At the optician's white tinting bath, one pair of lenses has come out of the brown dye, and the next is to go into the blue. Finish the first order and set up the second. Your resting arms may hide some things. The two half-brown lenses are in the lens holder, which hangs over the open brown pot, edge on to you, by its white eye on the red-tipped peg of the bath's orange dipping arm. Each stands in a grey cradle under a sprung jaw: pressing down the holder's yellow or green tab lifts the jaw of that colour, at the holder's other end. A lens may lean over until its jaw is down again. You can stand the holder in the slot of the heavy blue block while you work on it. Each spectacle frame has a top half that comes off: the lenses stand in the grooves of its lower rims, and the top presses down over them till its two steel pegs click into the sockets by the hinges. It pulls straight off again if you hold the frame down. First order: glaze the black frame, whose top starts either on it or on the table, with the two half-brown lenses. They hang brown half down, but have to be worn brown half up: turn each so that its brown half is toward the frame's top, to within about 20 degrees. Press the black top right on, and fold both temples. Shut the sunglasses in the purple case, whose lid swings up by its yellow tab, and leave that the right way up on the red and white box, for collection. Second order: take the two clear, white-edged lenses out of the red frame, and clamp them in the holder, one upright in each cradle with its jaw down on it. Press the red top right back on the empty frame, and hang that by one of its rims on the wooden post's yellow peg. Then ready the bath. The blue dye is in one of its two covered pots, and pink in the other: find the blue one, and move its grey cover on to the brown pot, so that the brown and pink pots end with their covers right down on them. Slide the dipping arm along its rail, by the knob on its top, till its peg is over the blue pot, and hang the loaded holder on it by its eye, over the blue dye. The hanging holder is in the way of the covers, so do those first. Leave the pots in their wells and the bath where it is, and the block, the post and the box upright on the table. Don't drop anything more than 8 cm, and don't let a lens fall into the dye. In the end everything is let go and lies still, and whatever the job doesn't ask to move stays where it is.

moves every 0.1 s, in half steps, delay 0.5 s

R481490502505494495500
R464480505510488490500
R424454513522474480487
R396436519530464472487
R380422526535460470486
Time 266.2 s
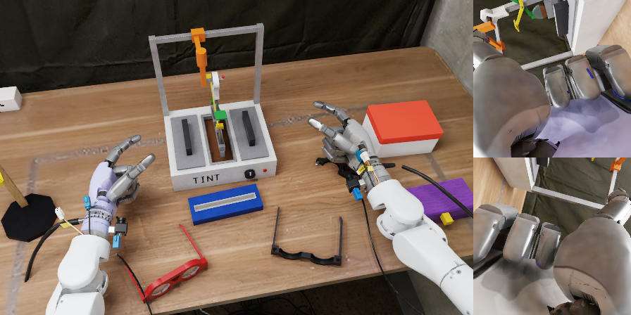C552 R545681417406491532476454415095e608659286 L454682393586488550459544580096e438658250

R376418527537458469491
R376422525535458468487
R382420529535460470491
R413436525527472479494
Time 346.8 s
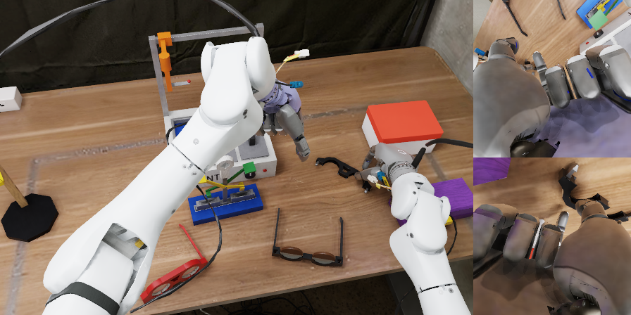C552 R579716406477595520436501423018e589667269 L532660376521583448495554584026e458628304

R501508496
R501508494
R501508494
R501508494
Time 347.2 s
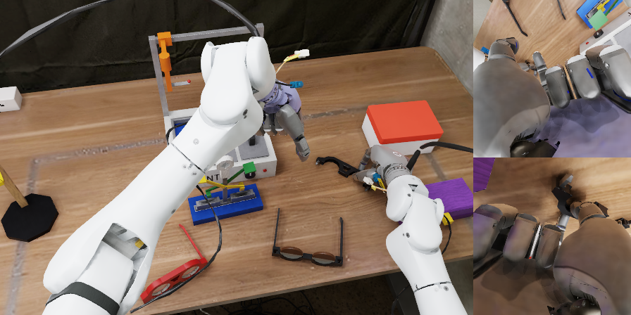C552 R578719407476595521437501423007e589667271 L532660376521583448495554584026e458628304

R501506494
R501506496
R501506496
R501506496
R501506496
R501506496
R501506496
R501506496
R501506496
R501506496
R501506496
R500478498
R500450500
R501452506
R499464514508500500497
R500480512506500499497
R498482510
R498484510
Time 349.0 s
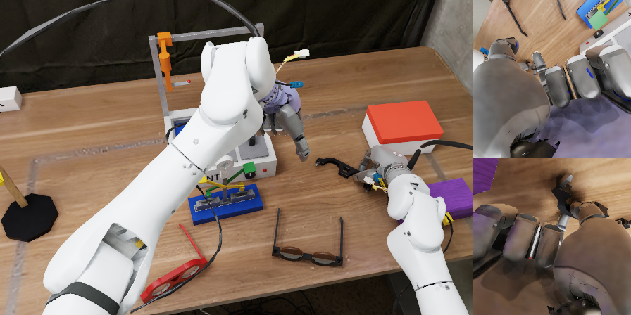C552 R578718406476595518437498423007e589667271 L532660376521583448495554584026e458628304

R498484510
R498488508
R499490506
R499492504
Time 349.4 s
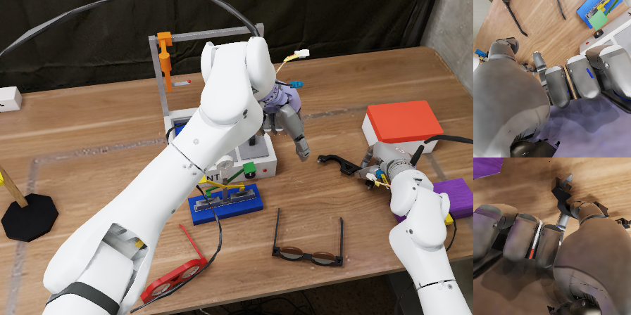C552 R578715406476595518437499423007e589667270 L532660376521583448495554584026e458628304

R499494504
hold
hold
hold
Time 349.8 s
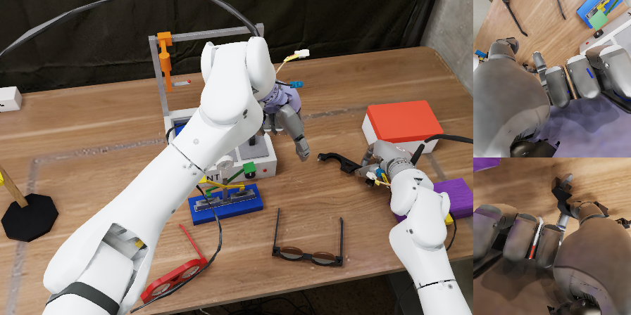C552 R578713407476595520437500423006e589667271 L532660376521583448495554584026e458628304

hold
R494496491507494497497
R488492481513488495497
R474490456527474487497
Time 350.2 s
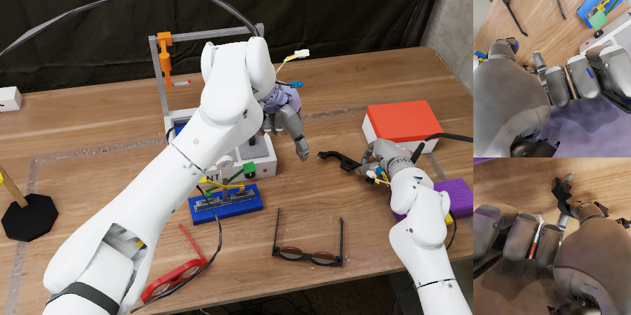C552 R578713407476595520437501423006e590667270 L532660376521583448495554584026e458628304

R466486438539464481497 Le476478507
R461490420541460480497 L509518504499498496500e478480506
R460492418541460480497 L508536512497494495500
R459490420541458480497 L530582512488488487500
R461492422541458478497 L548616516483484482500
R464492427541460480497 L555634511478484477500e546532487
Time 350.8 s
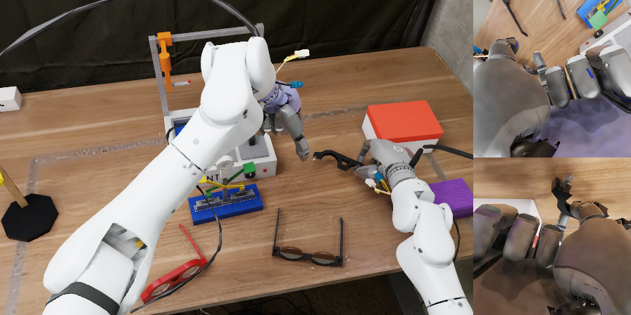C552 R572706403479590537452524416006e596667260 L533660376522582448496555584026e458628304

R464492429539462481497 L554632513480482478500e551522490
R474498448528472485497 L534600511485486485500
R485504466517482489497 L528568502488492489500
R493504484507492495497 L513528507495494495500
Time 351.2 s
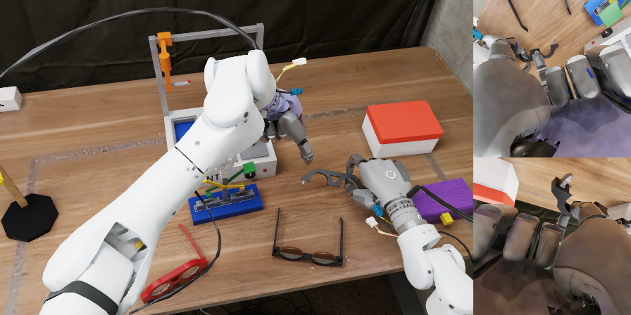C552 R564700389477577560483558420006e607663247 L538673380532578446494558581026e461629303

R500506492 L504508503
R503506496
R503504496
R503504496
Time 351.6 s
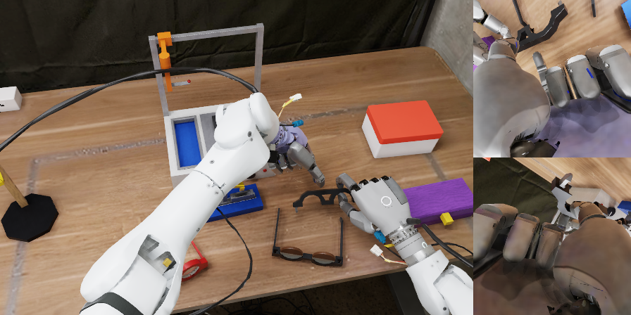C552 R557697379471564571505575434006e615660245 L546693382545568442495567574026e469633301

R503504496
hold
hold
hold
hold
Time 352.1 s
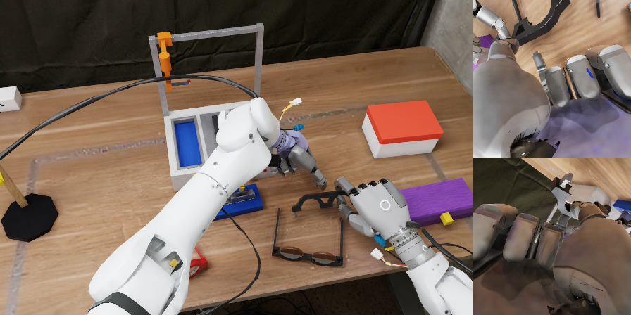C552 R557698378471564571506575435006e616659246 L547695382546567442494568573026e471633301

hold
L503502496
L506506491502500498500
L512516482506500499500
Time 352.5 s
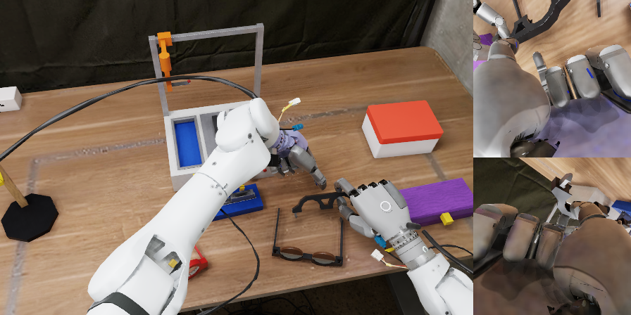C552 R557698378471564571506575434006e616659245 L547695382546567442494568573026e470634301

L516528473506500501500
L516524473
L511518478502502500500
L504510493504500501472
L501508496502500502472
L501504496498500500495
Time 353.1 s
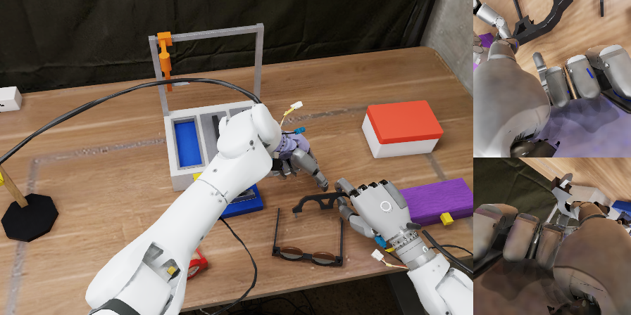C552 R557698378471564571506575434006e616659245 L548696381547569444494565576026e469636299

L501502496498500500495
L499502496498500500495
L501502496
hold
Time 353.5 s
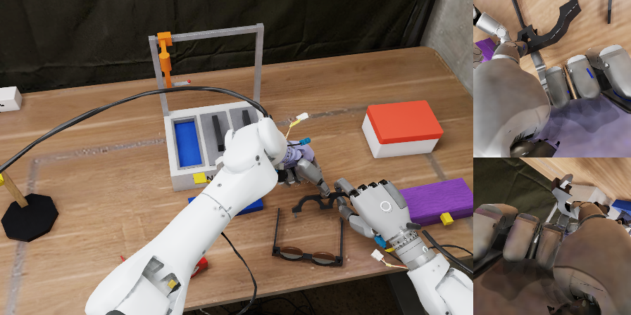C552 R557698378470564571506575434006e616659245 L550698378546570446494563577008e469639297

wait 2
R502500502500500498518
R502500502500500498518
R502500502500500500510
R494498499
R495498497
R495498497
R496498499
R505480475
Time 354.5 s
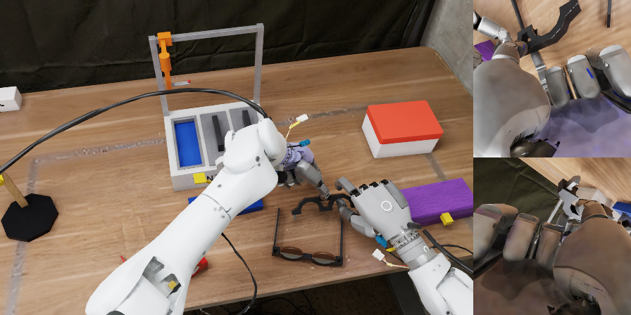C552 R558698378471564571507575434018e616659245 L550699377546569445494564576008e469639297

R514460450
R514472460 L495500503511504504495
R508496483 L489502504521506508495
R505504497 L479504504540512514495
R502502498 L473506503555518520495
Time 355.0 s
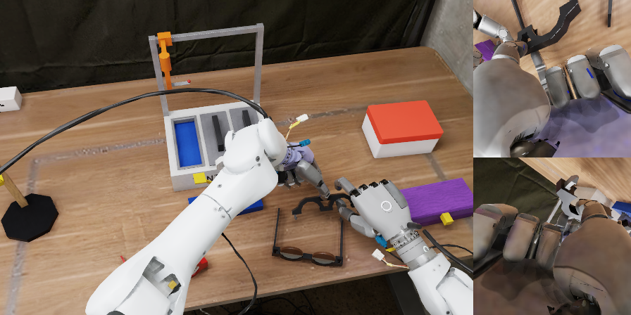C552 R558697377471564571507575434018e617659245 L550699377546570445494564576008e469639297

R502504498 L472508488561522521495
R502504498 L472512476561522521495
R502512490489502504500 L475514444549518512495
R501520484478504508500 L481514416536516501495
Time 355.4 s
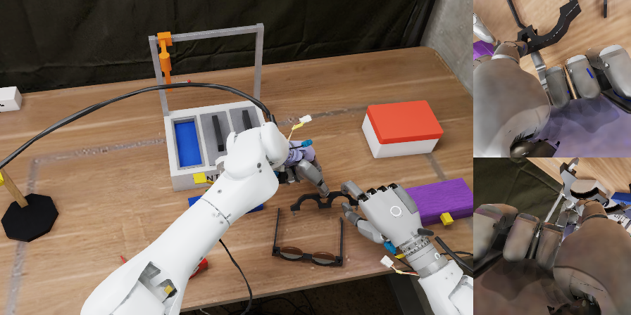C552 R559693372470564571507576435018e619656239 L549698379542578453494554584008e466641294

R496534469456508517492 L484516382524512491495
R493544456436510523492 L486516358513510484495
R493546447432510525493 L491514378505506487495
R494544452434512525500 L491508414502504490495
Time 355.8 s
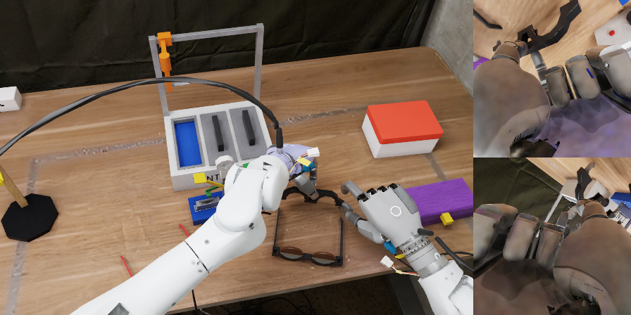C552 R559693372470565570506574433018e619656238 L543697379526596487501513599008e453649283

R499532467451510518500 L494502462503502495495
R500518480469506512500 L494504489
R502508492487504505500
L495498503
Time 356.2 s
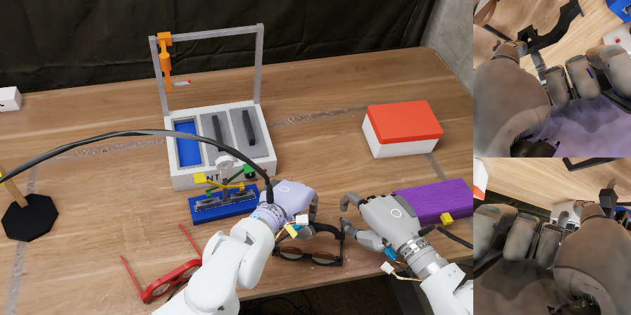C552 R559702365464582544493545411010e618654233 L541699357532595502510495599008e439655264

L496498501
hold
hold
hold
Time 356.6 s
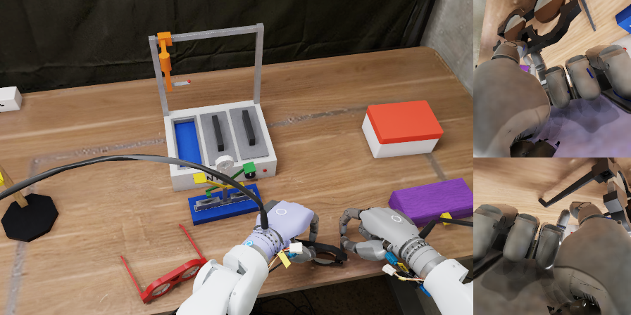C552 R558708358455588519485513402005e616655231 L540700349535594502511493599008e435655256

hold
R498514502 L500502500
R496528501 L500502500500498500495
R496522499 L500502500
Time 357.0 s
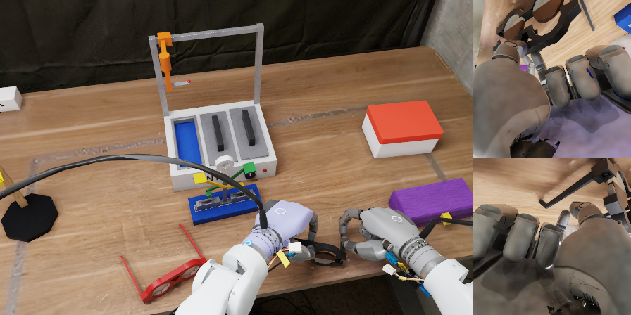C552 R558708358455587519484513402005e616655230 L540699349535594503511493599008e435655256

R496506501 L500504500502496500495
R497498504
L503506496500496500495
L503508496
L503512496
L502510498
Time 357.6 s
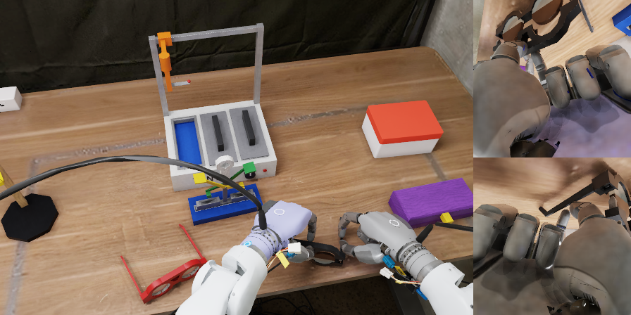C552 R558712358455588519483513402005e615655231 L539700350534594504509492599008e435655255

L502506498
L503502496
L502502498
hold
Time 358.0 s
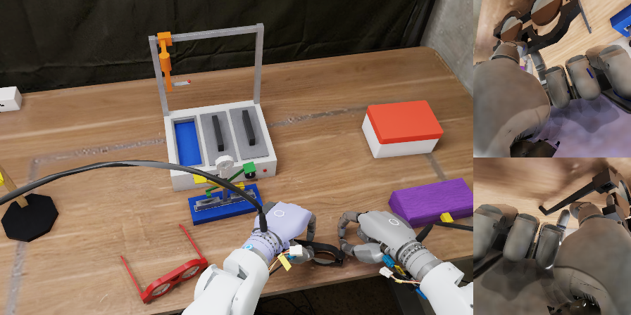C552 R558712358455587519484513402005e615655231 L539701349534594505508492599008e436656255

hold
hold
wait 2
L498508500
L498514498502498500495
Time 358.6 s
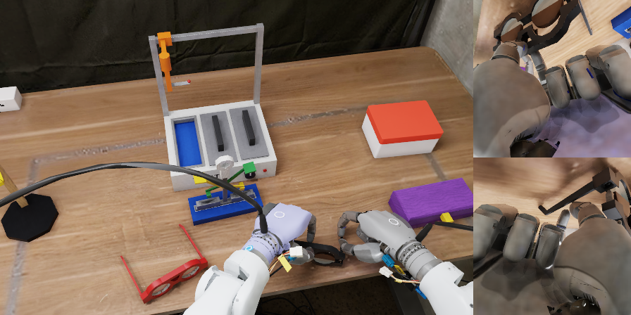C552 R558712359455587519484513402005e615655231 L539701349534594505508492599008e436656254

L498512498
L501506496
hold
hold
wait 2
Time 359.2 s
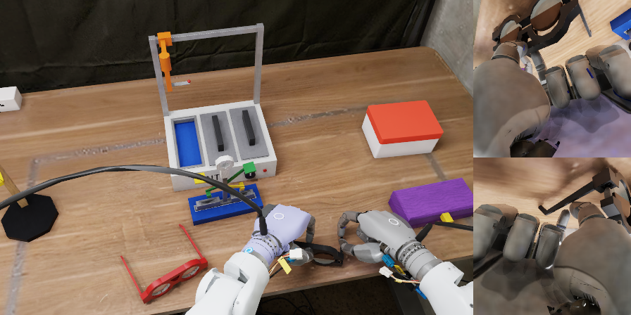C552 R558712359455587519484513402005e615655231 L539703349534594506507491599008e436656254

L500504500
L500506500
L500514500
L500520500
L500518498500498500495
L501516496
L503510496
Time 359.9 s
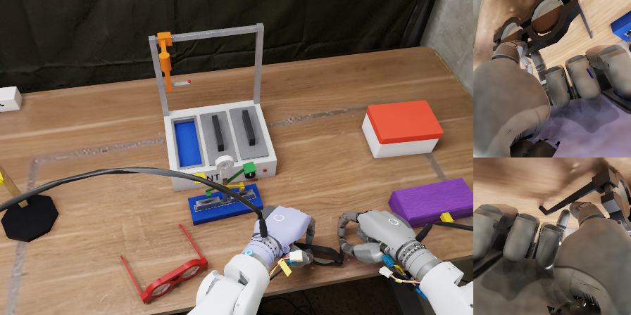C552 R558712359455587519484513402005e615655231 L539704349534594506507491599008e437657254

L500506498
L499506496
L499506496
L499506496
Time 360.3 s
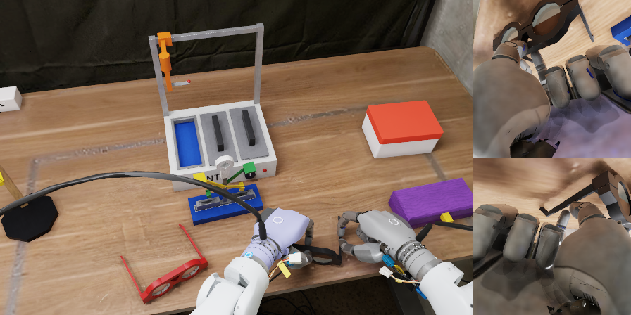C552 R558712359455587519484513402005e615655231 L539706350534594507506491599008e437657253

L499506496
L499506496
L499506496
L498506498
L498504498
L498504498
L500504498
L500504498
L500504498
L500504498
L500504498
L500504498
L500504498498500500522
L500504498498500500522
L500504498498500500513
L501488506
L500488508
L500488508
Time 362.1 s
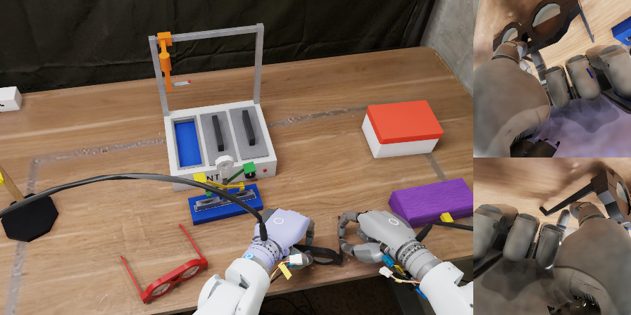C552 R558712359455587519484513402005e615655231 L539706350535594507506490599009e437657253

L499492506
R500470500 L489464502
R500440500 L479438502
R525448499505502497500 L459408500
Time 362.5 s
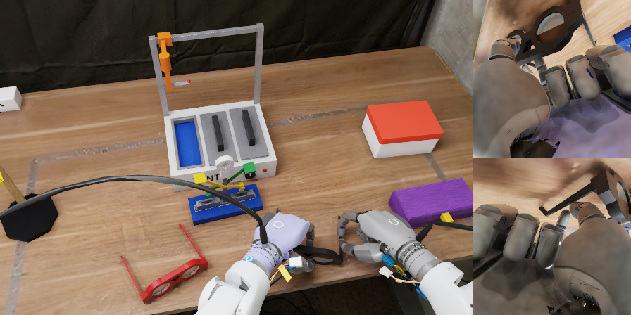C552 R558712359455587519484513402005e615655231 L539708348534594505506492600024e437657253

R548476496510502492500 L442394494502498498500
R595488485516502481510 L436392493500496498500
R631482480522502474510 L436396493
R660480478527504469514 L435412491500498498500
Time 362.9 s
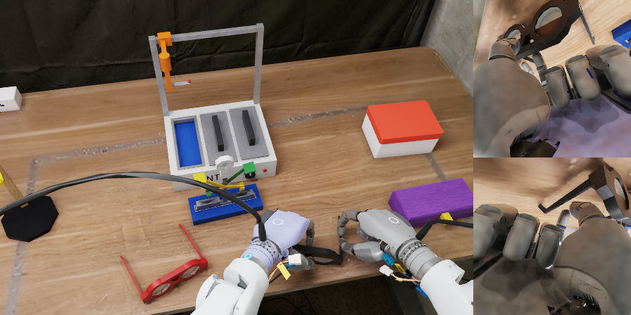C552 R557708358455588518484512402005e616655231 L538704348534594505506492600024e435656253

R670482476530504465511 L426426493500496498500
R662492485530506463514e539444469 L412448490498496498500
R648500494530506463510e528462483 L404456490
R613512509530504463519 L386474491498496500500
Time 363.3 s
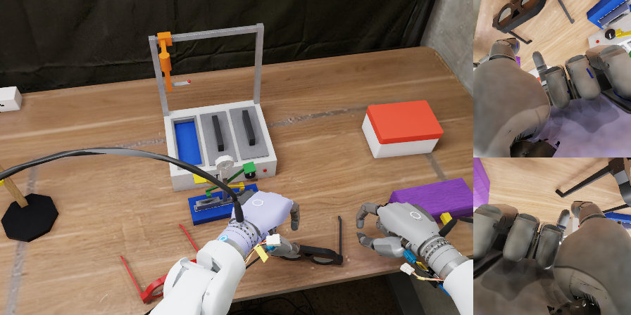C552 R569701358462588528485524404009e620650226 L528684347535593505505493600024e425649251

R588522520532504464516 L376484489
R560530543536504463522 L364502488496494501500
R544542556538504463516 L357514489496494501500e477376436
R523534548528504473512 L358524487495496503500e503452425
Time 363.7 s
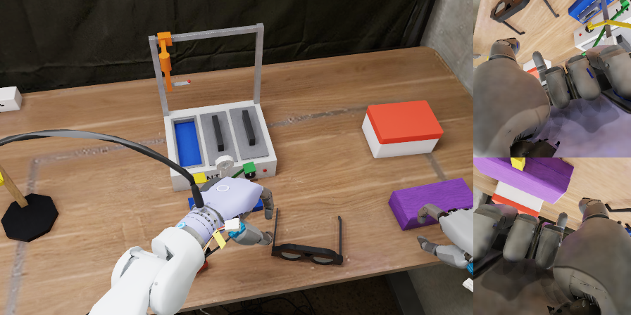C552 R600697356485586549491549413027e627640219 L513670344538592504504494600024e414636245

R513526535518504481507 L359524481494496499500e518526412
R506510520510502492500 L342526484494494499500e524554413
R502502509 L343524490495490497500
R502498502 L367516491496492497500
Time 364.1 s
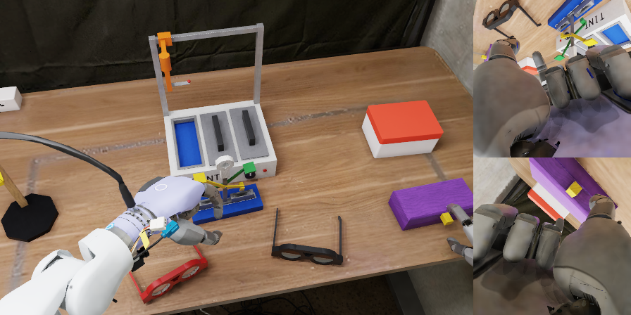C552 R617702361509571570507569428054e626643222 L490666342540591504501495600024e403614232

L371512492496492497500e512528482
L403510494498494498500e510528492
L434504503
L471500502
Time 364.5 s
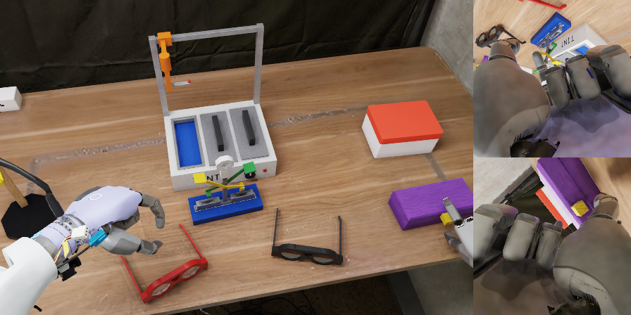C552 R620706367518561577514576436062e623650229 L461671339541591501501498600024e406615218

L488502500
hold
hold
hold
